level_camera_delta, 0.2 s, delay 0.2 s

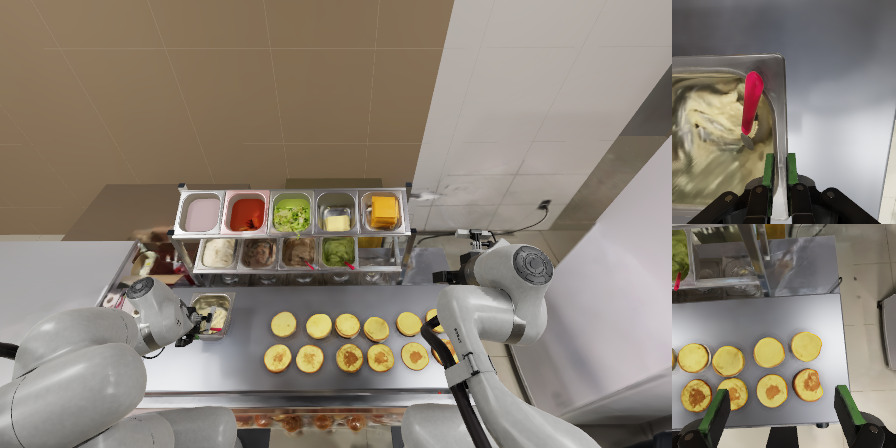R 327 720 474, -2 87 49, 100 2 -1, 90. L -477 1011 449, 6 99 9, 1 9 -100, 14. Camera 1116, 0 72 69, 100 0 0

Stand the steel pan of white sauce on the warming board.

L501499500501500499515
